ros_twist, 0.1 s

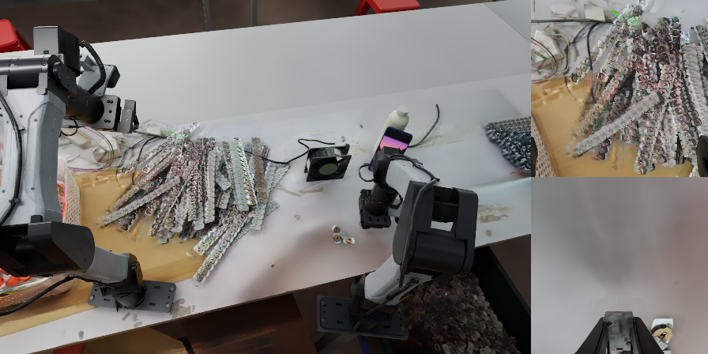R 240 -303 44, -2 1 -100, -100 -1 2, 16. L 280 321 323, 49 0 -87, 0 -100 0, 98. Camera -192 -39 842, 57 3 -82, 8 -100 3

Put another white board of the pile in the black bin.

right_twist: {linear: {x: 0.000, y: 0.002, z: -0.003}, angular: {x: 0.00, y: 0.03, z: 0.00}}
right_gripper: {position: 0.010}
left_twist: {linear: {x: 0.000, y: 0.000, z: 0.000}, angular: {x: 0.00, y: 0.00, z: 0.00}}
left_gripper: {position: 0.098}
